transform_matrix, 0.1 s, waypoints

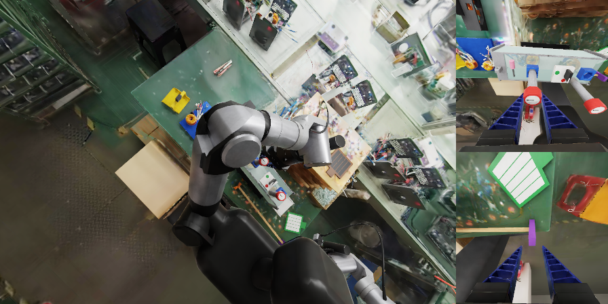R 145 -329 125, -21 1 -98, -9 -100 1, 44. L 289 155 344, -16 1 -99, 1 -100 -1, 36. Camera 75 312 1058, 18 -4 -98, 71 -68 16
right matrix: 0.973 -0.093 -0.210 0.145 -0.093 -0.996 0.013 -0.329 -0.211 0.007 -0.978 0.125; gripper: 0.044
left matrix: 0.987 0.008 -0.163 0.289 0.010 -1.000 0.007 0.155 -0.163 -0.009 -0.987 0.344; gripper: 0.036

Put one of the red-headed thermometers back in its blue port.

right matrix: 0.973 -0.091 -0.210 0.145 -0.090 -0.996 0.016 -0.329 -0.211 0.003 -0.978 0.125; gripper: 0.045
left matrix: 0.986 0.012 -0.167 0.289 0.012 -1.000 -0.001 0.156 -0.167 -0.001 -0.986 0.338; gripper: 0.020
